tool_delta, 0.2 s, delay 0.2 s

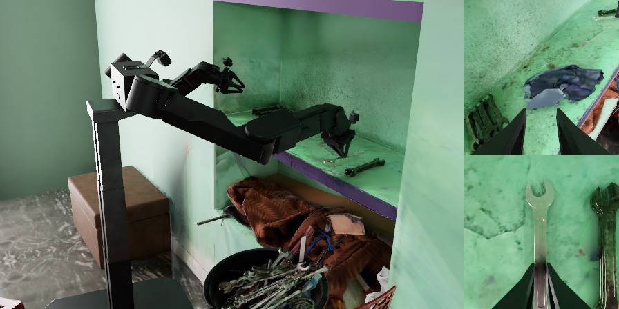R 378 591 1628, 34 90 26, 62 -1 -78, 14. L 36 455 2027, 92 39 -10, -25 35 -90, 33. Camera 626, 0 34 94, 100 0 0

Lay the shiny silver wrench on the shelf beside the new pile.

R501502512500500500486 L500500500500500500501
